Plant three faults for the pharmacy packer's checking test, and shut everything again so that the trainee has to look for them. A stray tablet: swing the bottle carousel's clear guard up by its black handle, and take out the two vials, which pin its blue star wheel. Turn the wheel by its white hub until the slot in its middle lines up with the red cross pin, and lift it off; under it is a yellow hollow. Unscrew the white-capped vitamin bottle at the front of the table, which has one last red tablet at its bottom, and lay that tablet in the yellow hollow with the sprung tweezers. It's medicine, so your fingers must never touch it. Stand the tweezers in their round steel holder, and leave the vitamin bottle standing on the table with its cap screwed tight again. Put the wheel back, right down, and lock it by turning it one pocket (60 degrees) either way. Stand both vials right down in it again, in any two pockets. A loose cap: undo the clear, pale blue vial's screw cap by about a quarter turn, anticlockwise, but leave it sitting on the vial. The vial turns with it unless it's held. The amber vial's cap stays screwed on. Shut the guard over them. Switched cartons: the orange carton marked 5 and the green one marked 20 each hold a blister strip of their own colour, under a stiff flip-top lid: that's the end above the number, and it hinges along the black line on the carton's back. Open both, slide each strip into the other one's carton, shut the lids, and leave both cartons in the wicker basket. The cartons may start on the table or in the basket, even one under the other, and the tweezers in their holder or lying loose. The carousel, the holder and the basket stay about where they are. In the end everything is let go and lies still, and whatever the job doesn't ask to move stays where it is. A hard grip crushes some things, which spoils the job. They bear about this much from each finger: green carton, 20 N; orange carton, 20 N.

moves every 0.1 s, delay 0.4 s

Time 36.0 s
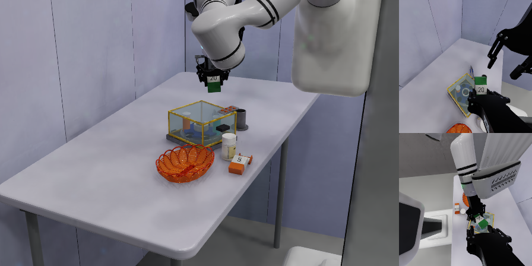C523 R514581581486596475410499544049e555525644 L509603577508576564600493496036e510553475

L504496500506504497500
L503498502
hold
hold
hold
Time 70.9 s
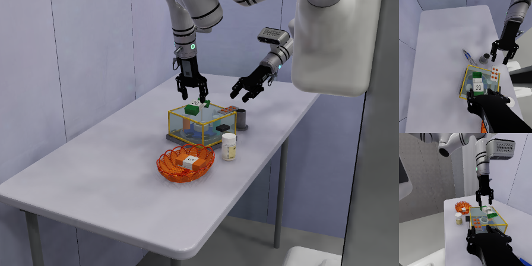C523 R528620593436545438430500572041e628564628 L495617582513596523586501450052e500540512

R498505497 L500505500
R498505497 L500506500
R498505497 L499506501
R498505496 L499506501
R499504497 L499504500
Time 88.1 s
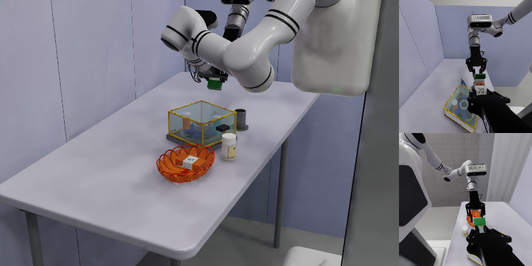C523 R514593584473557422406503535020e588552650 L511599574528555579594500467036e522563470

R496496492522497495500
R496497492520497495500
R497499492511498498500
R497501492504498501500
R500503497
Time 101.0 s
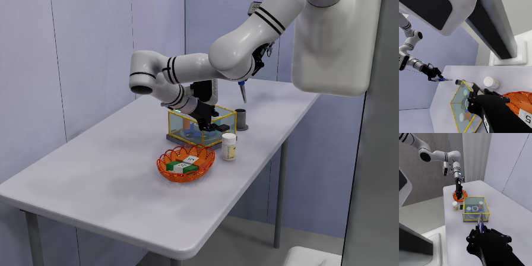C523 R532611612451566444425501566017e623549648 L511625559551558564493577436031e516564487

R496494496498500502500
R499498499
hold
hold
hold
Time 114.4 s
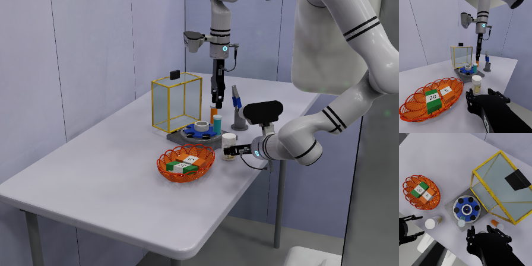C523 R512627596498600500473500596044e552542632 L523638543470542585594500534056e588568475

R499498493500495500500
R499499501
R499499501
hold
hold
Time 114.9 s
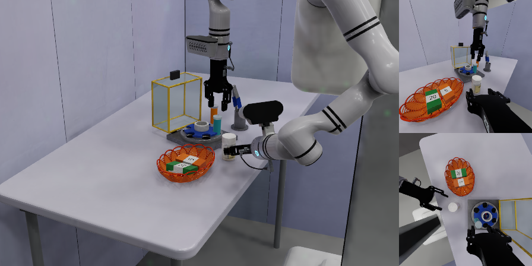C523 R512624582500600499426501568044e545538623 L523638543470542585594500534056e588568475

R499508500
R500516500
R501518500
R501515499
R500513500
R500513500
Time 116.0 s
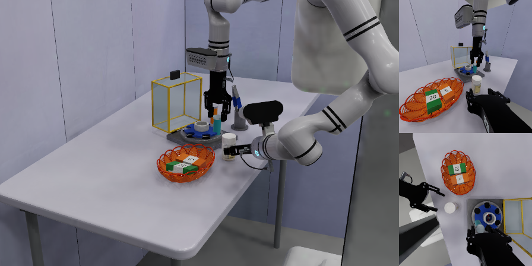C523 R512632582500600500426500568039e546542622 L523638543470542585594500534056e588568475

R499500501500500500491
hold
hold
hold
hold
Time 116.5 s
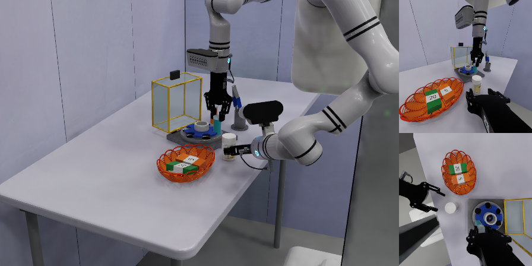C523 R512633582500600500426500567026e547542622 L523638543470542585594500534056e588568475

R500494501
R500487501
R503479500
R506475501
R526492507
R543510513
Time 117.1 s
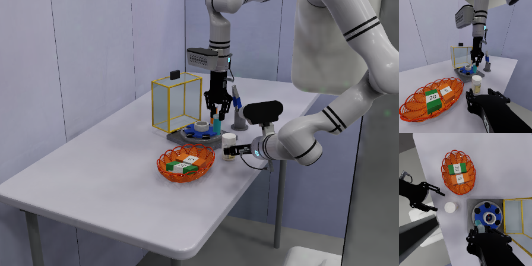C523 R512631582500600500426500567026e547542623 L523638543470542585594500534056e588568475

R554520517
R550518516
R535518511
R519519506e518517507
R505514502e511513501
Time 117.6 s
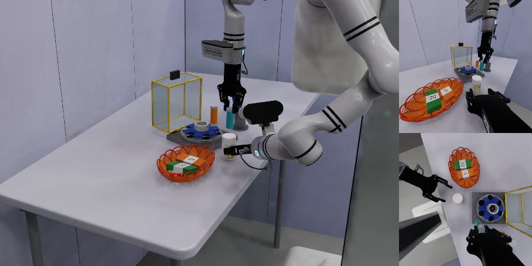C523 R525628585499600500426499567026e551542630 L523638543470542585594500534056e588568475

R504511498
R500505498500500500519
R501502498500500500519
R501500499499500500514
hold
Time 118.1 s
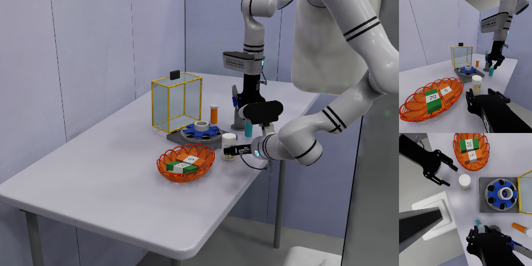C523 R537636589499600500426499567026e561549636 L523638543470542585594500534056e588568475

hold
hold
hold
hold
hold
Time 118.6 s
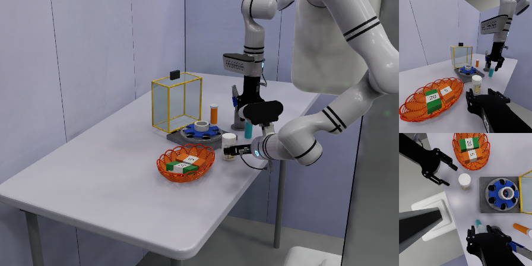C523 R537637589499600500426500567043e561550636 L523638543470542585594500534056e588568475

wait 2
R497485494500505500500
R494470488500509500500
R483473465500518500507
R475484448501526499507
R472493435500526500505
R473498435500525500500
R477504445500525500500
R481508453500524500500
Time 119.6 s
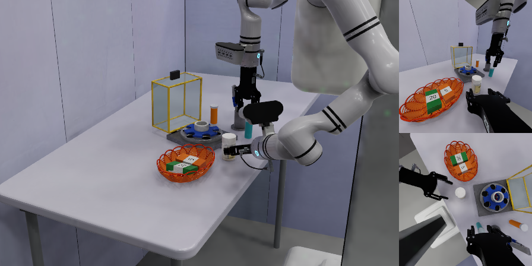C523 R532628581500600500444500583047e555548628 L523638543470542585594500534056e588568475

R491507475500513500500
R498502491e496493493
Re496494501
R498499501
hold
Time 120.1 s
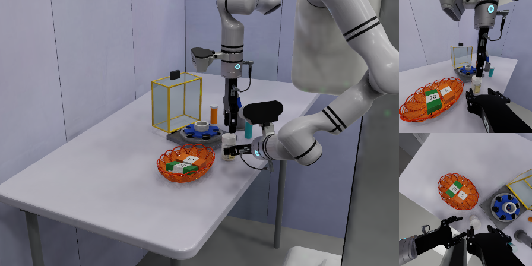C523 R519629555500600500485500599049e545547601 L523638543470542585594500534056e588568475

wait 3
L495508509
L491516519
L488515527
L489511528e484508501
L491509523e485506496
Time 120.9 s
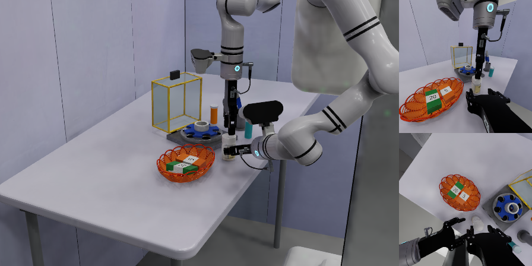C523 R519629554500600500486500599049e544546600 L523639543470543585594500534056e588568475

L493508514
L496505507500500500465
L498500505501500500465
L499499502500500500475
L499499502500500500484
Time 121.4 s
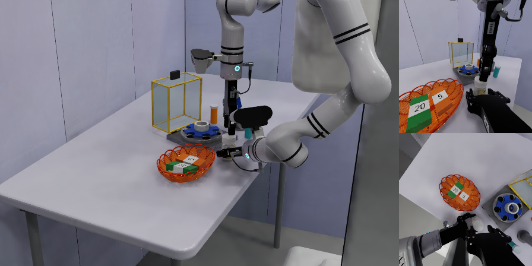C523 R519629554500600500486500599049e544546600 L519646554470542585594500534056e581572477

L500499501500500500484
L501500500500500500484
hold
hold
hold
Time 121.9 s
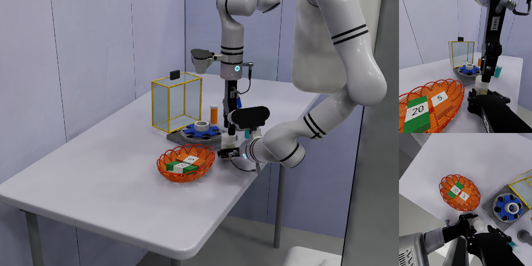C523 R519629554500600500486500599049e545546600 L518646555470543585594500533038e580573478

hold
R499508499
R499515499
R501517498
R501516498e497495498
R501509499500500500476e496493500
R499501500500500500476
R499499500500500500483
R499500499500500500488
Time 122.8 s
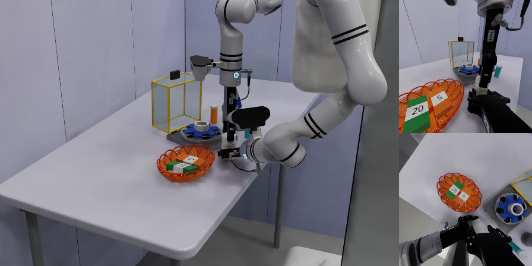C523 R519635554500600500487500599049e545547599 L518646555470543585594500534038e580573478

R500500499500500500488
R500500499500500500488
hold
hold
hold
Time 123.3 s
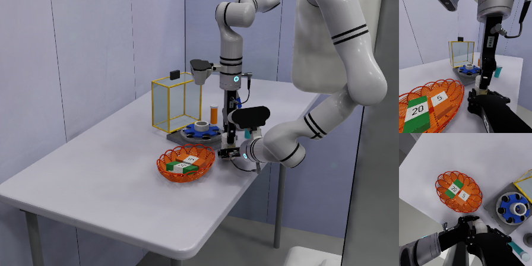C523 R519636554500600500487500599038e544545599 L518646555470543585594500534038e580573478

hold
R500500500500484500490
R500500500500467500490
R500499500500463500490
R499499500499463500490
R499499500499463500490e493486503
R499499500500463501490e493484502
R499498500500464501490
R499498500500464500490
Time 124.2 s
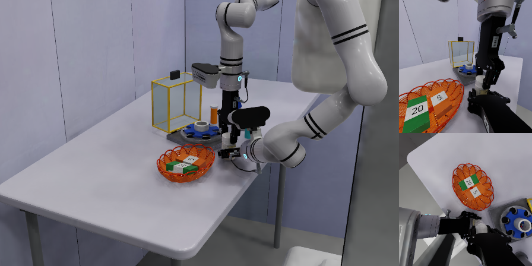C523 R519636553500600500445500583038e543544599 L518646555470543585594500533038e580573478

R499499500500468500490
R500499500500471500490
R500498500500471500490
R500498500500471500490e496489500
R500495500500481500490e495487501
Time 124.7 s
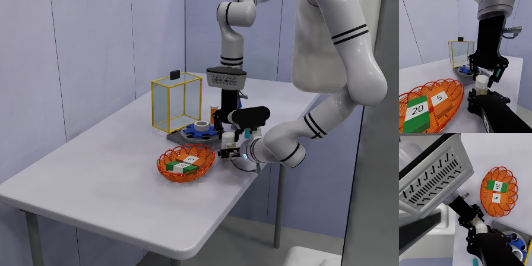C523 R519636553500600500404500530038e541539599 L518646555470543585594500534038e580573478

R499491500499490500490
R499484500499496500490
R500478500
R500485500
R500495502
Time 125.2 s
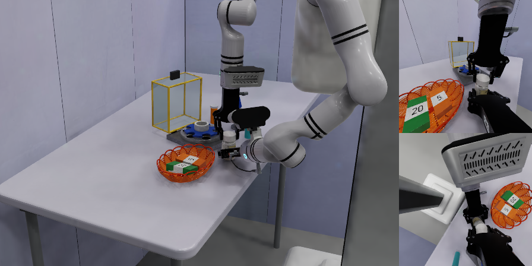C523 R519635553500600500401500485038e540535599 L518646555470543585594500533038e580573478

R501500502
R501500502
R501500502
R500500502
hold
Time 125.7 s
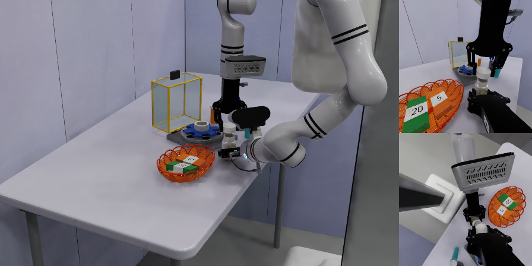C523 R519629553500600499401500483038e539532603 L518646555470542585594500533038e580573478

R507497513
R514494524
R518511534
R519528537
R516538528
R510540515
R505533504
R504526500
R501517497
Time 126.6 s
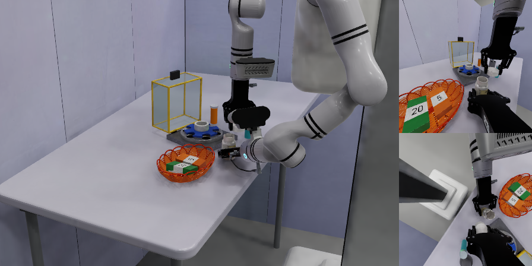C523 R527635566500600500401500483038e541534613 L518646555470543585594500533038e580573478

R501511498
R500505497500499500514
R501502499500500500513
R501500499500500500510
hold
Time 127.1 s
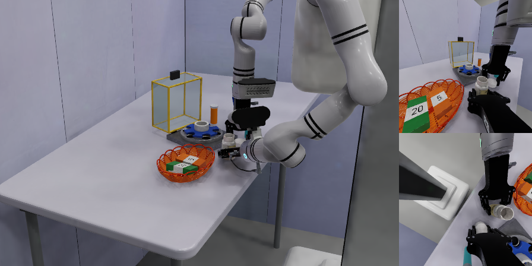C523 R529648569500600500401500484038e544542615 L518646555470543585594500533038e580573478

hold
hold
hold
hold
hold
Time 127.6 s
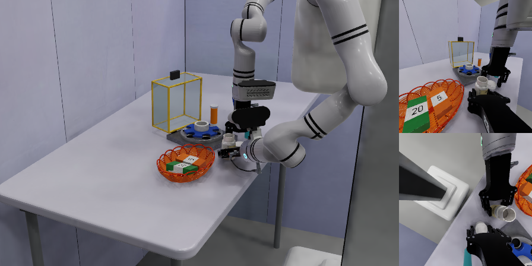C523 R529649569500600500401500484049e544542615 L518646555470543585594500533038e580573478

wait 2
R501483502500501500500
R501465504499503500500
R500449518498511502493
R502443531498517502493
R503444542498521502495
R503446546498524503500e524475553
R504454554497529503500e536480557
R505462559496533503500
R502484561496540503500
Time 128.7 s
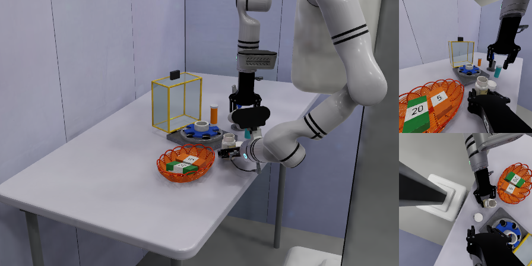C523 R531628575498600496400498501043e546532628 L518646555470543585594500533038e580573478

R499502558495545504500
R497522537495541504500
R495535518495536504500e529539506
R498525501496518502500e514532499
R501510499498505499500
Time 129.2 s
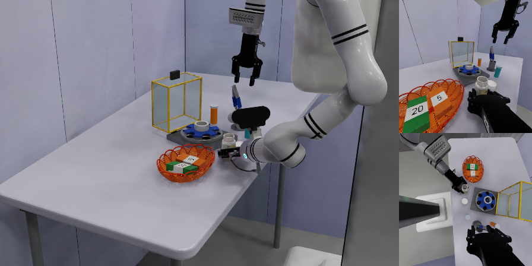C523 R532610600488599493418494557043e564523652 L518646555470543585594500533038e580573478

R500501500
hold
hold
hold
hold
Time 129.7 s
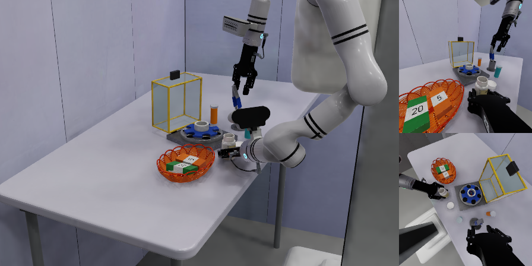C523 R531619608482598493446496584043e576532656 L518646555470543585594500533038e580573478

R497507501499498501500
R494515500499495503500
R495518500499497502500
R497517497
R496516498
R497516497
R499510498500499500477
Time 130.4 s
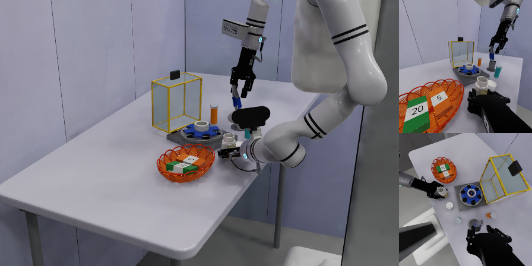C523 R529623608480598492443495582043e577534656 L518646555470543585594500533038e580573478

R500504498500499500477
R500501499500500500485
hold
hold
hold
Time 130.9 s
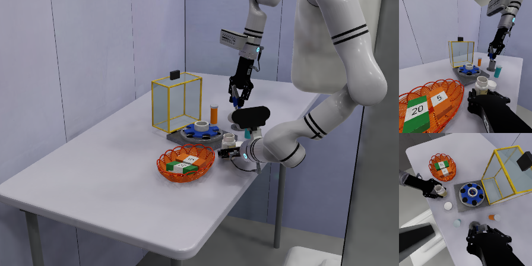C523 R528629607480598491443496582029e578538655 L518646555470543585594500533038e580573478

hold
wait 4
R498485498 L500500500500500500514
R496470496 L500500500500500500514
R491460489499497501500 L500500500500500500511
R492461487499495501500 Le496498489
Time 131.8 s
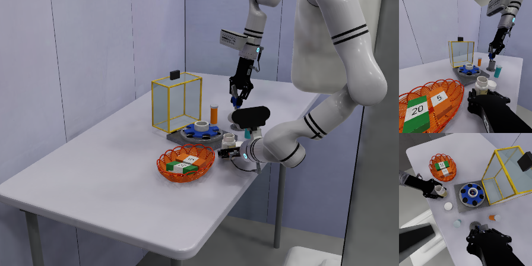C523 R528629607480597491443496582021e577538655 L518646555470543585594500533038e580573478

R488473465496483502500 Le494498487
R485485447494472502500 L499501498
R483491433491468502500e469511476
R482491431491467502500e468514471 L502499502
R484492430491467501500 L501499502
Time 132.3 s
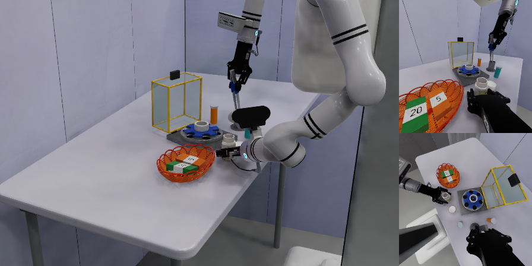C523 R525616602480597489437496578021e571531654 L518646556470542585594500533050e580573476

R485491430491467502500 Le494498488
R487491438492472502500 Le493498487
R489492447493477501500 L499501497
R494495470496488500500
R500497487498497499500 L502500501
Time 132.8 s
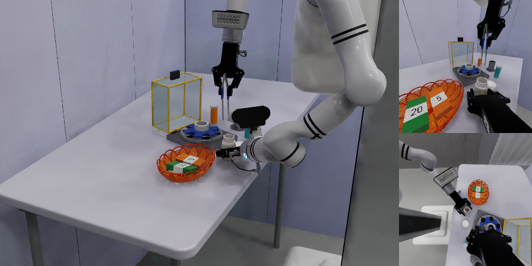C523 R516612572490594468405500530021e556534642 L518646556470542585594500533050e579572475

R501498497
R500498498
R500498498
R500498498
R500499498
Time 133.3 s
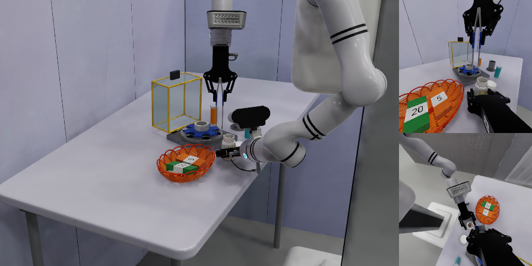C523 R512610557499592460400500505021e547534631 L518646556470542585594500533050e578572472

hold
hold
hold
R505501497498500500500
R509502496
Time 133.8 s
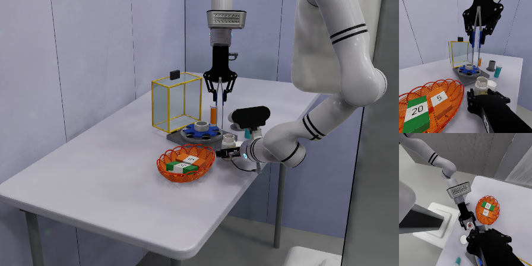C523 R512609556499591460400500504021e548534631 L518646555470543585594500533050e578572472

R509503498498500500500
R504502500
R503502501
R504502500499500500500
R505503500
R505503500499501500500
R505502499499501501500
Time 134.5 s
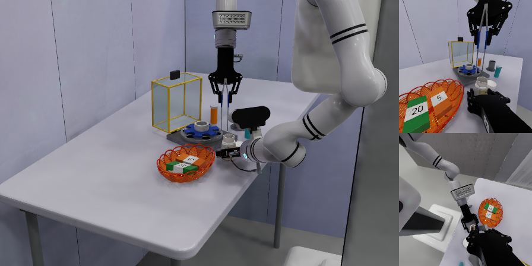C523 R516610554499590456400501504021e549536632 L518646555470543585594500533050e578572472

R503502501
R501502502
R499502502
R499501502
R499501502
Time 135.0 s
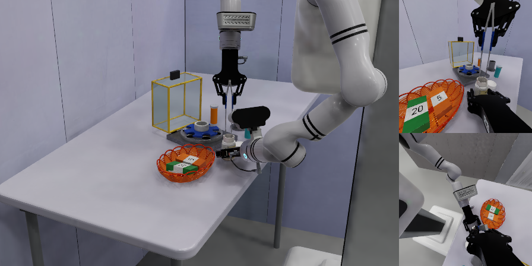C523 R519611553498589454400500504021e551538634 L518646555470543585594500533050e578572472

R499501502
R499501502
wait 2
R500503501499500499500
R500505500
R501509499
R502513497
R501519499
R501522498
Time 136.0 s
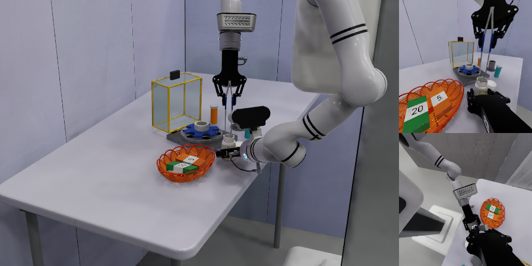C523 R518612554498589454400500504021e552538634 L518646555470543585594500533050e578572472

R501515498
R501512497
R501513497
R502514498
R501509498
